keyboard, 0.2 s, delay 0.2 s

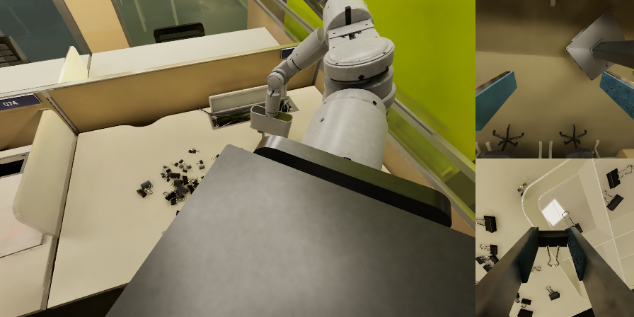R 119 759 651, 0 100 -1, 91 -1 -42, 31. L -557 461 -242, 5 100 3, 93 -6 36, 94. Base. Head -63 52. Camera 861, -1 80 61, 100 2 0

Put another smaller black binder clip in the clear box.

R> d1 r1 w1 x11
